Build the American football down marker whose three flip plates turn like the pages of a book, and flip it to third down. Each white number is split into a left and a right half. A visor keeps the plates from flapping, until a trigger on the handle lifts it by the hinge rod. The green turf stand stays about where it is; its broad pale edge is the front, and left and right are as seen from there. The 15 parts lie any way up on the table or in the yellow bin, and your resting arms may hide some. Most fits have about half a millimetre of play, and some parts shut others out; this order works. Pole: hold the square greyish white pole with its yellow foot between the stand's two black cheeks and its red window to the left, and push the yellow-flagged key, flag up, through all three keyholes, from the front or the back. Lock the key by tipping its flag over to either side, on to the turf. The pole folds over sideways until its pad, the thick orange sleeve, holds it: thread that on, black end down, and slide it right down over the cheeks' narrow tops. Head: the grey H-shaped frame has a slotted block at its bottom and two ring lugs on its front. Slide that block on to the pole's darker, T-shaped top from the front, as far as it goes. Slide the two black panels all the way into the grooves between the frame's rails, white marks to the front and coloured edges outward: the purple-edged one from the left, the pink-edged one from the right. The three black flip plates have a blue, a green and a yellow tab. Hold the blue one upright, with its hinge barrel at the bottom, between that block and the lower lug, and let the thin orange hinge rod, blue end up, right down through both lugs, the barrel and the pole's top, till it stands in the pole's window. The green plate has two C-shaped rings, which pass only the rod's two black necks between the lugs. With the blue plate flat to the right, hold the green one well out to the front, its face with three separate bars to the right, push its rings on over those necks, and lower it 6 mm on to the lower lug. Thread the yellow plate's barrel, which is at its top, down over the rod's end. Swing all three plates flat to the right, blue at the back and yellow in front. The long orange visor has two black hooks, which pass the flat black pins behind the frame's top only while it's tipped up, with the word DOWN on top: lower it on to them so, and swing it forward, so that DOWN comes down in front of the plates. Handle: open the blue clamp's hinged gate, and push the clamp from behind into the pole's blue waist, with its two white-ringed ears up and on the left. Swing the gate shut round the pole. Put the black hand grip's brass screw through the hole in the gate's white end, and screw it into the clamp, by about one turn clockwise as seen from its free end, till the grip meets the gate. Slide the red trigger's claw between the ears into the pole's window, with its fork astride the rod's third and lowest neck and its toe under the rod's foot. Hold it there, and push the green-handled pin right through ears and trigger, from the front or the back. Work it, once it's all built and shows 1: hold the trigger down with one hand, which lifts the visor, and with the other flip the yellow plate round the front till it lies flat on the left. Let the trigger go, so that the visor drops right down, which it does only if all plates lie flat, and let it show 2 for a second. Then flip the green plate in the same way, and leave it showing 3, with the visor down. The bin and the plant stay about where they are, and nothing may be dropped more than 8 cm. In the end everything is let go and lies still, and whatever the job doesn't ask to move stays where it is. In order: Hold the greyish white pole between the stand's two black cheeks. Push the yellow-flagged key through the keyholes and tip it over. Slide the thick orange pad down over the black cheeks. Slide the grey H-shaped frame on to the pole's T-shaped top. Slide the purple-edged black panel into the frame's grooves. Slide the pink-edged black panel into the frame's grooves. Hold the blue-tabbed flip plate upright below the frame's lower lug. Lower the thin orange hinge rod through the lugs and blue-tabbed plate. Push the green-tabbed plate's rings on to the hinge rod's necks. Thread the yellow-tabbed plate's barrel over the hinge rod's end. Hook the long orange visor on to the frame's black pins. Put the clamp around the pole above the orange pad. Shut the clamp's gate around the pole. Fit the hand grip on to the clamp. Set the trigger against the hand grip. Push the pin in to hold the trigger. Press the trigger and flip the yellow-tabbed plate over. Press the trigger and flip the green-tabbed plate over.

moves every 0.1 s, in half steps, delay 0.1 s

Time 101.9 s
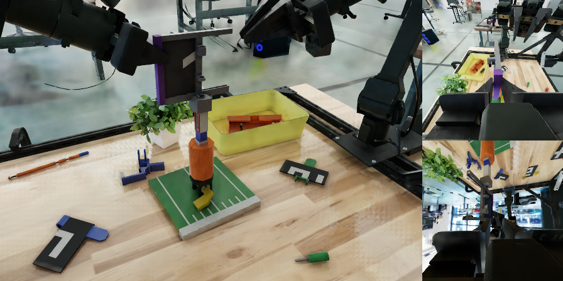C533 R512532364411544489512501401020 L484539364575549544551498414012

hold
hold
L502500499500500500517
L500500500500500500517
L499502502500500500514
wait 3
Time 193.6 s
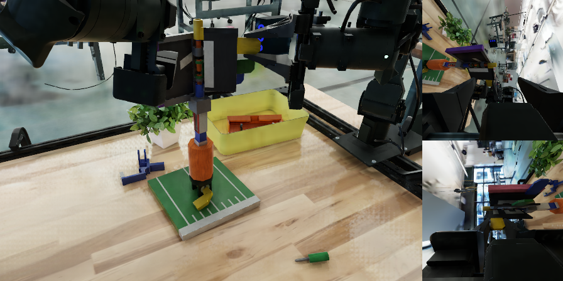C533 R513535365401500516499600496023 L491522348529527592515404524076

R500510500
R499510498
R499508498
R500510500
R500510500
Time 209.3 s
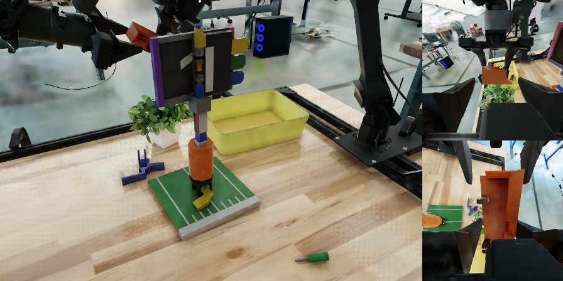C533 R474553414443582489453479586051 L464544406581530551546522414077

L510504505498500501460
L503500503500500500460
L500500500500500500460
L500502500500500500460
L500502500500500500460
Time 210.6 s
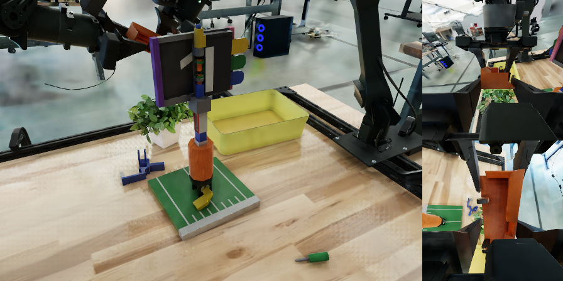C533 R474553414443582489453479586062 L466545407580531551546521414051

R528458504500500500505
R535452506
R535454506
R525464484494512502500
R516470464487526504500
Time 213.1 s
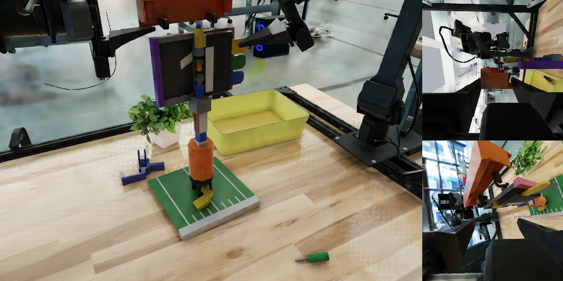C533 R506526363414551500551586506076 L480525370596503529498600497051

hold
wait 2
L499500498501500498490
L498502499
L498506501
L500510500
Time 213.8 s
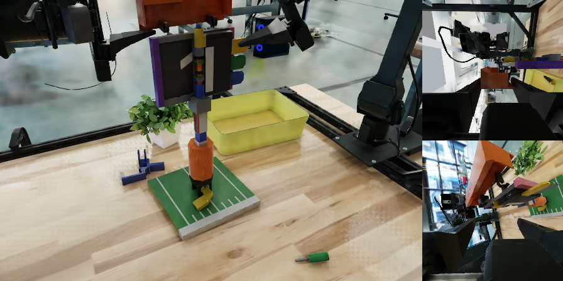C533 R506526363414552500551586506076 L480525370596501529499600497051

L501508498
L502510499
L500510500
L500512500
L500510500
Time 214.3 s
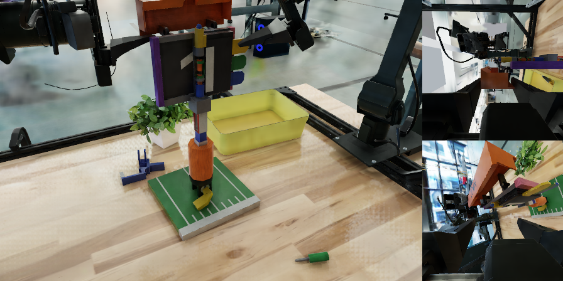C533 R506526363414552500551586506076 L480527370596501529499600497051

L500508500
hold
hold
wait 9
L502500499510500505490
L503498497520500513490
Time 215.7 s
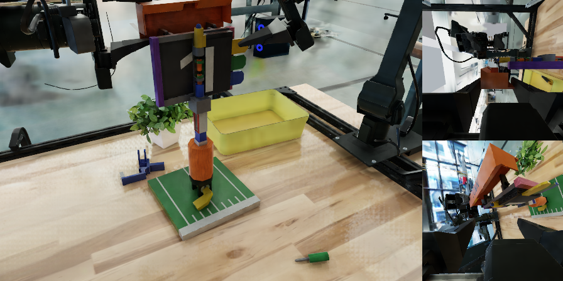C533 R506526363414552500551586506076 L480527370596501529499600498051

L507498494528500519490
L504496493531500520490
L505496494531498520490
L505496494531498520490
L504496493531500520490
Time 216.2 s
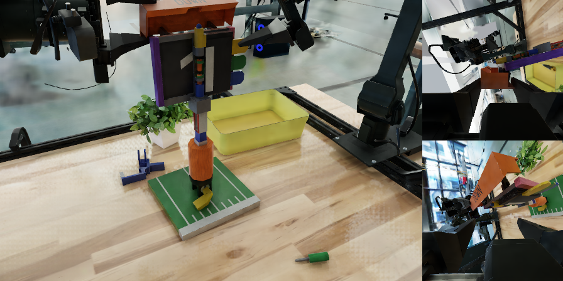C533 R506526363414551500551586506076 L481527368595510530482595524051

L502496493533500520490
L504498493532500518490
L505500494530498518490
L505498494531498520490
L504498493531498520490
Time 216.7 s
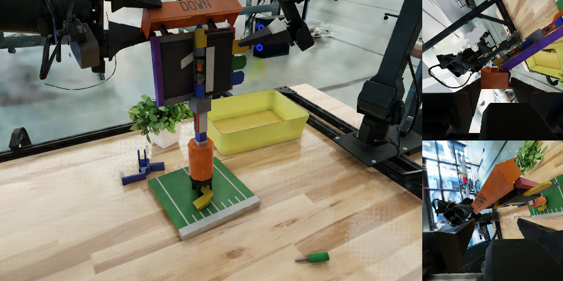C533 R506526363414551500551586506076 L482527367593518533468581548051

L504498493533500520490
L505500494531500520490
L505500494531500520490
L504500493532498518490
L504504493530498518490
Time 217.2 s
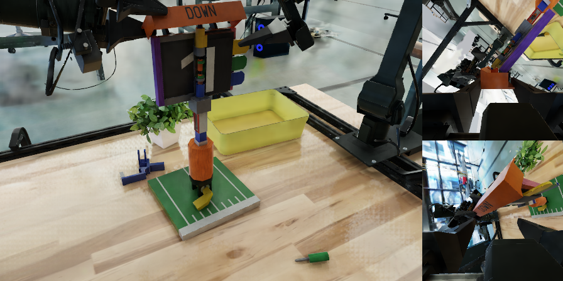C533 R506526363414551500551586506076 L483527365590523538456558568051

L502502493531500520490
L503506495531500520490
L505504494531500520490
L505504494528498517490
L503502495525498515490
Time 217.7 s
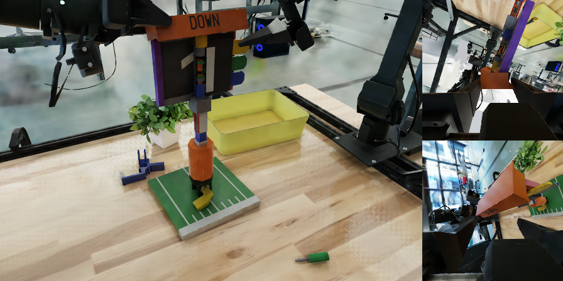C533 R506526363414551500551586506076 L484528364586527544449531580051

L501502496515500510490
L500500500506500505490
hold
hold
hold
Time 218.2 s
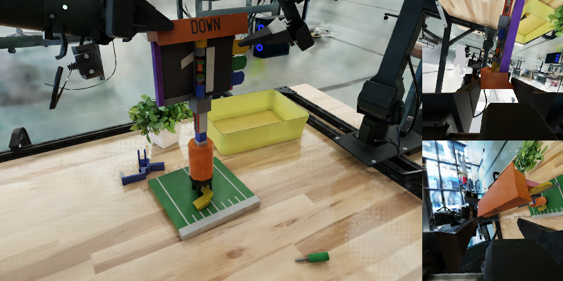C533 R506526363414551500551586506076 L484528364584528546448523582051

L500500500500500500516
L500502500500500500516
L482494489500500500515
L463492482
L458490477
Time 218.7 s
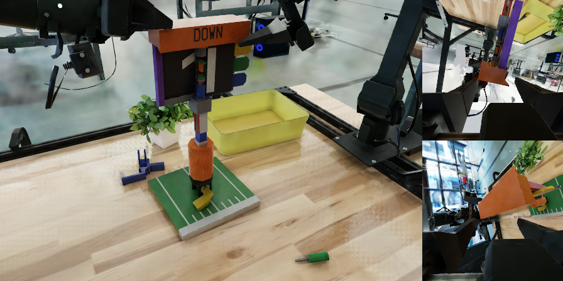C533 R506526363414551500551586506076 L482527362584527546448523582066

L460494478
L478498488
L491500497
L500504500
hold
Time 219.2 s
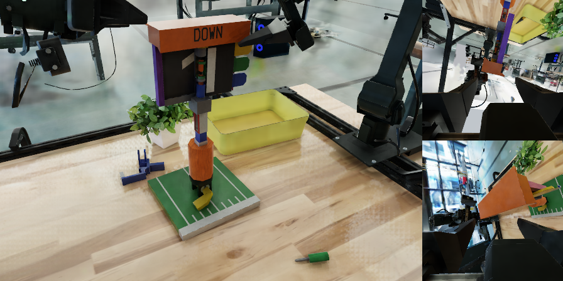C533 R506526363414551500551586506076 L476525359584527546448523582066

hold
R496514487494506508487 L482520509492492509500
R488526472491510517487 L464540519487484519500
R489544464489512520477 L438564531476472530500
R494550464487514520484 L421580538470462538500
R501568468491516517475 L419586545462458542494
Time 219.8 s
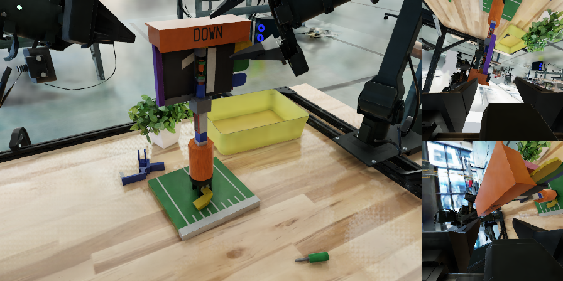C533 R504532358409542503542591498054 L467534363572545552434523571066

R507578473492516515483 L423586550459456543494
R513596480497516511475 L443586563455454538493
R516610485500516508483 L463588571456454534500
R522616496507514504481 L487596570460454528494
R524616505511512501489 L507602565465456523495
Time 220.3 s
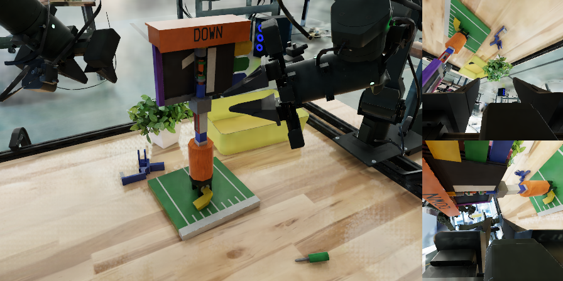C533 R508558352406532515531595491014 L452558379525585547405513528057

R521592508510510499487 L523608551472458517494
R519570509510508499493 L529610543477460513500
R510534505504504501500 L536610531484462511495
R505512503 L538610522489464512500
L533588511494474508500
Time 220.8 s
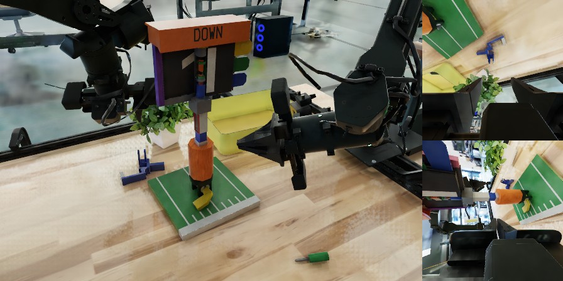C533 R511573354407530522530595496000 L460586388499594534400502493049

L524566505497482505500
L513532502499490502500
L504510501
hold
hold
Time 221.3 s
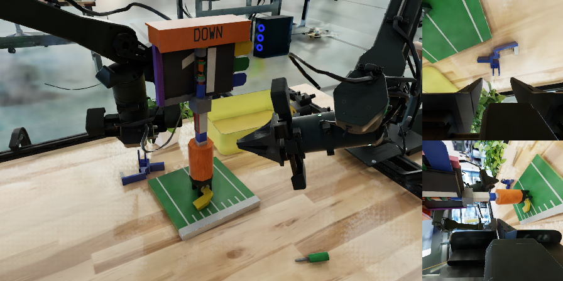C533 R512573354407530522530595496000 L463595389493594533401499484049

hold
L497522509
L497546518499502498500
L497556524
L496556522
L500532513
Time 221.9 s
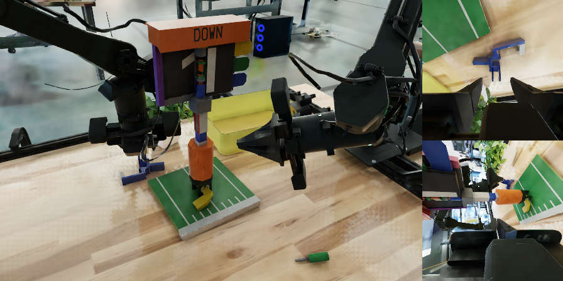C533 R512573354407530522530595496000 L461604393494594533401500484049

L499512504
hold
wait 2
L502506501499502498500
L503510503
L502510501501502498460
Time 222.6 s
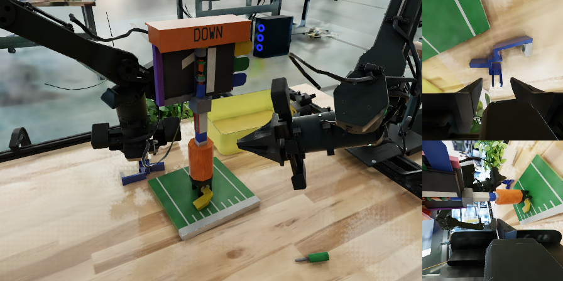C533 R512573354407530522530595496000 L462607393496594533401500485049

L501504502501500498460
L500500500500500500464
L500500500500500500483
L500500500500500500483
L498500501500500500483
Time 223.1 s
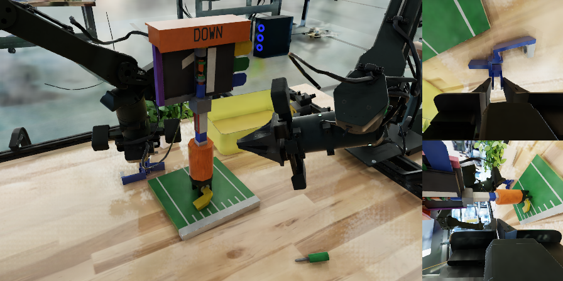C533 R512573354407530522530595496000 L462607393496594533401501485018

hold
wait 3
L498476499500498500490
L494450495499496498490
L486448489495470491490
L478462483491446484490
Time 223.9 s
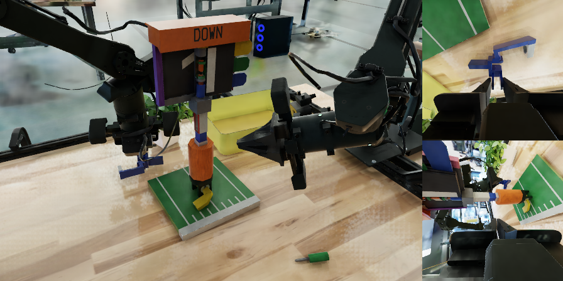C533 R512573354407530522530595496000 L461602393496594532402502482018

L473468479489430483490
L471470473489428483490
L470480469488426487490
L469490465489426491490
L472500460489426499490
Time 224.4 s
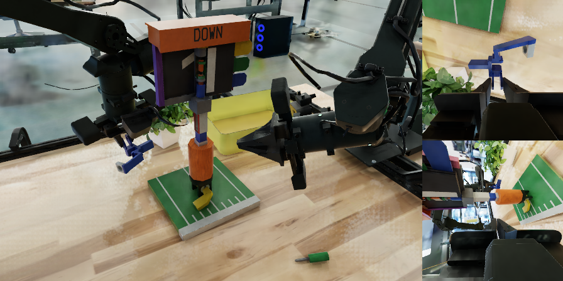C533 R512573354407530522530595496000 L454594386489598519435507424018

L472508456490424503490
L474518453492424509490
L473526452492426515490
L476532453495432520490
L477534457498438521490
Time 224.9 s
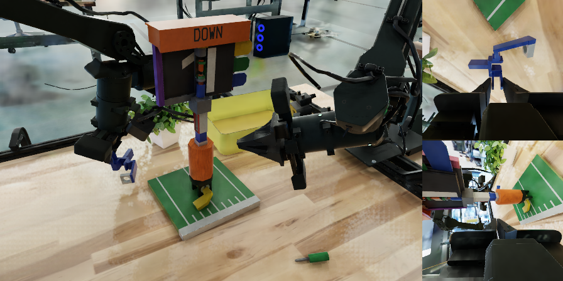C533 R512573354407530522530595496000 L447598375472596501494499400018

L486538473500462515490
L494544485500482508490
L498528494
L500510500
hold
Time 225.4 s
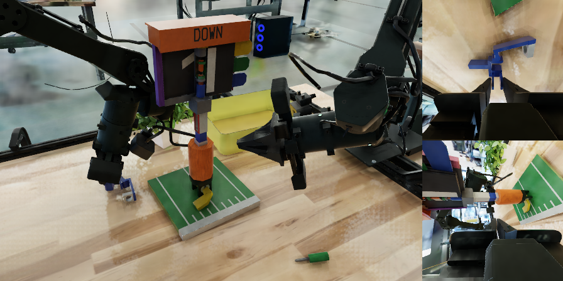C533 R512573354407530522530595496000 L446605371465594496512500401018

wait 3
L500504500
L500508500498500501490
L500510500
L500510500
L500510500
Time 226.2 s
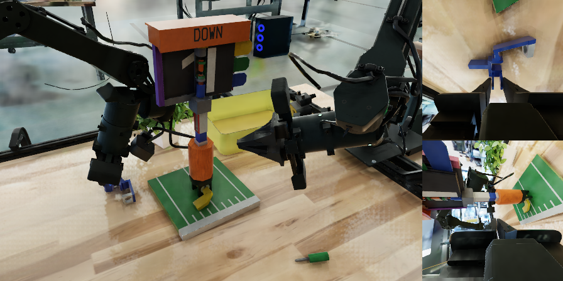C533 R512573354407530522530595496000 L445607371464593495512499401018

L499510498
L499508498
L500500500
L500500500
hold
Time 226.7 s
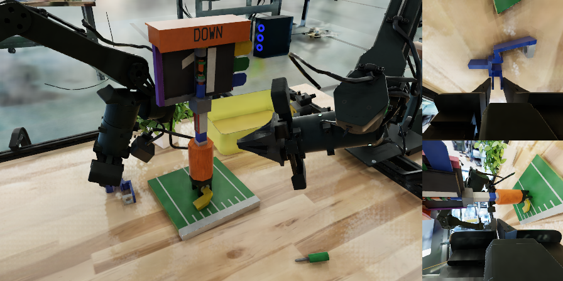C533 R512573354407530522530595496000 L446607372465593495512500401018

hold
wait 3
L500502500500500500524
L500500500500500500524
L500500500500500500520
hold
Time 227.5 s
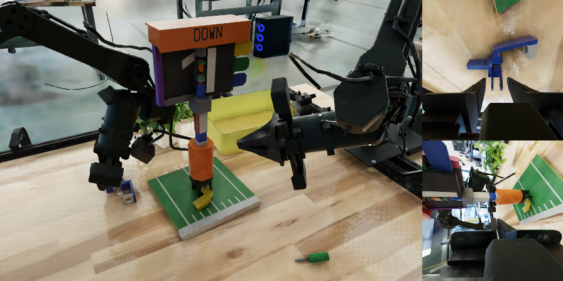C533 R512573354407530522530595496000 L446608371464593495512499401040

hold
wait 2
L502500501504500484500
L502500501506500469500
L505498503506502448500
L505494503506502436500
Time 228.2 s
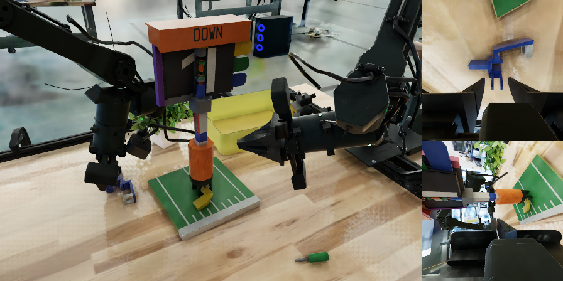C533 R512573354407530522530595496000 L446608371478598497512500401041

L504494501508502429500
L502496501509502431500
L502498499509502431500
L502498499509502431500
L502500499509502431500
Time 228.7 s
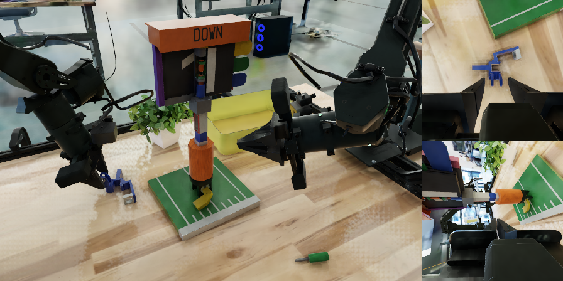C533 R512573354407530522530595496000 L446606371544590504512499401041

L501500502509502431500
L502500501509502431500
L504500499508504429500
L506500498509504431500
L508498498509502431500
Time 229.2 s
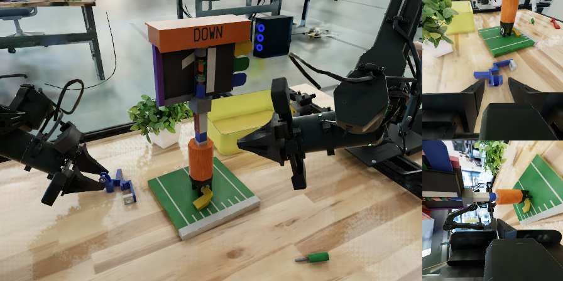C533 R512573354407530522530595496000 L447606372588547510511500401041

L506498500507502446500
L504498499505502459500
L502500499501500481500
L500498500500500494500
hold
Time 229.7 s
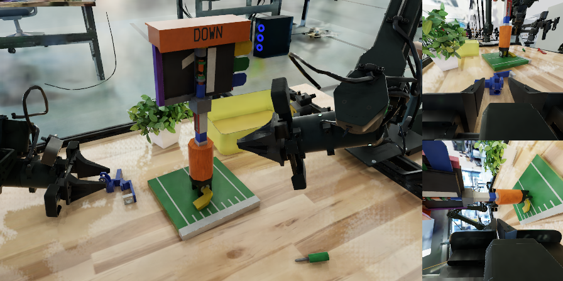C533 R512573354407530522530595496000 L448606371598519511511498401041

hold
hold
hold
L502498499499500498500
L504496499501502496500
L501498502501502496460
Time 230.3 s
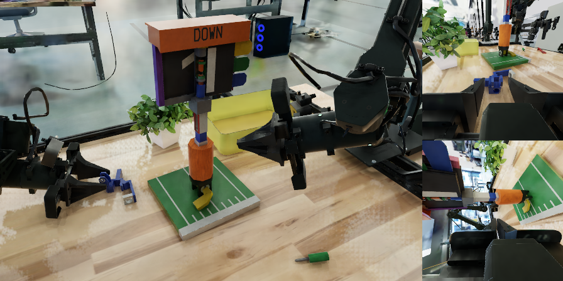C533 R512573354407530522530595496000 L448605372598517511511500401041

L500500500499502498460
L500500500500500500472
L500500500500500500483
L500500500500500500483
L501500502500500500483
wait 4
L499484498
L499466498
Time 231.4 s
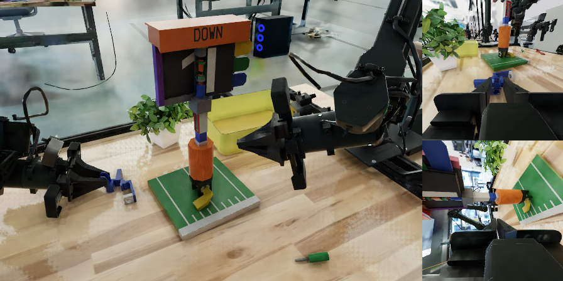C533 R512573354407530522530595496000 L448605372598517510510499401018

L499460498
L500458500
L517450509505496503490
L533442521509494503490
L548434528513490500490
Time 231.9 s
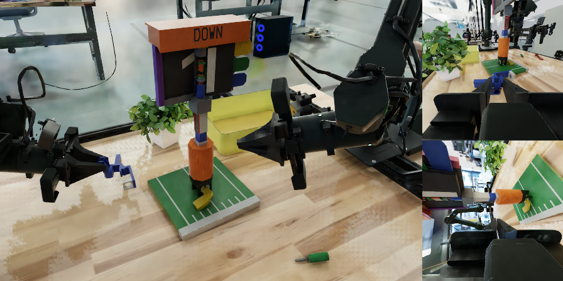C533 R512573354407530522530595496000 L451593374598518512512503401018

L552430528512488499490
L560430526508484498490
L564432525505482496490
L570438519501478496490
L572440518496474495490
